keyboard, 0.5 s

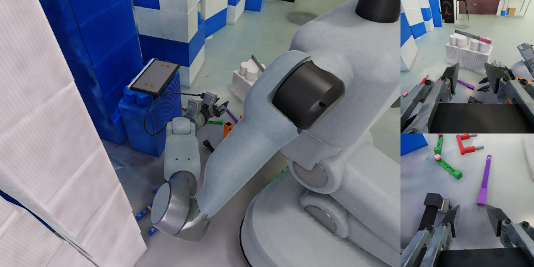R 229 934 894, -49 70 52, 75 3 66, 45. L 97 703 811, 55 24 80, 83 -6 -55, 43. Camera 1000, 0 75 67, 100 0 0

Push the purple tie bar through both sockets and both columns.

R> d2 f10 w12 e8 l2
